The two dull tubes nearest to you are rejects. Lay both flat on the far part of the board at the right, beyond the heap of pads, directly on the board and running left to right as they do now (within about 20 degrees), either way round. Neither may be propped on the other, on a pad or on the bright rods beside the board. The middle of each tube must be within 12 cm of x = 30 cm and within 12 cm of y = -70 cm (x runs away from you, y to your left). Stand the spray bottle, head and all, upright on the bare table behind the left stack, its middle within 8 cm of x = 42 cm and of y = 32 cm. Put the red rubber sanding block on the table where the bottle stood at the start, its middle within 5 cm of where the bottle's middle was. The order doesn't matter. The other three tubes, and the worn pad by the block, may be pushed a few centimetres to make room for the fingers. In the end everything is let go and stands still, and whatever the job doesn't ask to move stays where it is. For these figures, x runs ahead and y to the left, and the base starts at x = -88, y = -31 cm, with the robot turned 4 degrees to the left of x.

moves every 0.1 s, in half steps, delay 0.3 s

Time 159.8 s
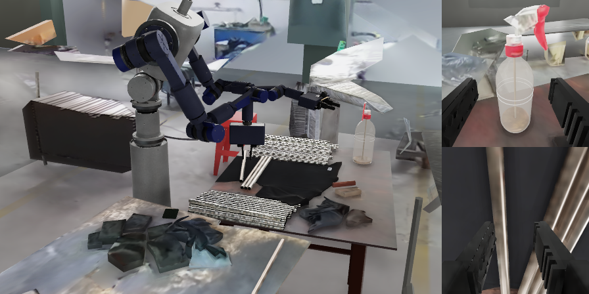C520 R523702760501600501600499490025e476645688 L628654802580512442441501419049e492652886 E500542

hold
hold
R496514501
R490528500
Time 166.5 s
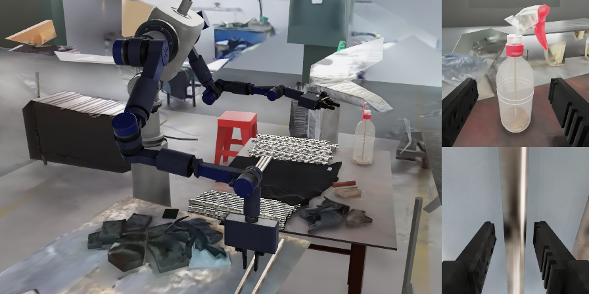C520 R517709562501600500594500467025e433621579 L628654802580512442441501419049e492652886 E500542

R500480500
R500462500
R496434499
R492412501
R488410502
R485418505
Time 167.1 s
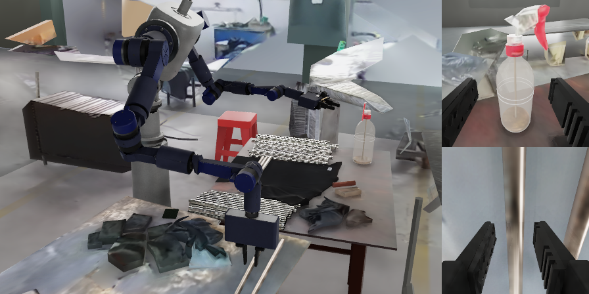C520 R517702563501600501594500467025e432616577 L628654802580512442441501419049e492652886 E500542

R487440504
R490462502
R494482501
R496498499
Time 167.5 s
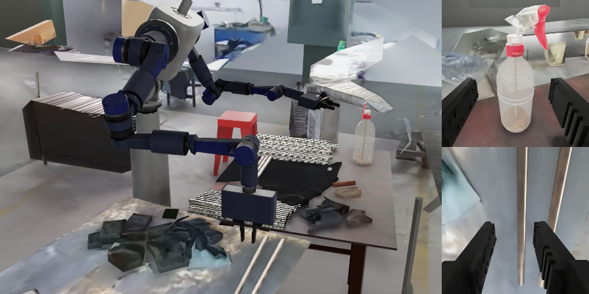C520 R515684563501600500594499467025e429607572 L628654802580512442441501419049e492652886 E500542

hold
hold
hold
hold
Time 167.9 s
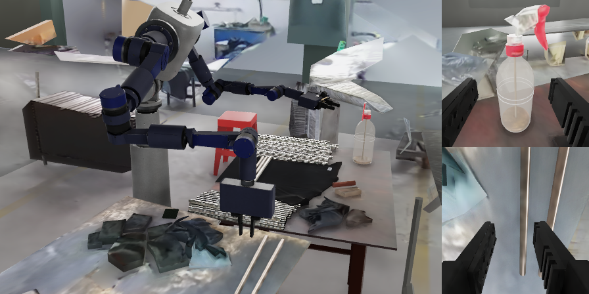C520 R514683564501600501594500467025e428604570 L628654802580512442441501419049e492652886 E500542

hold
hold
hold
hold
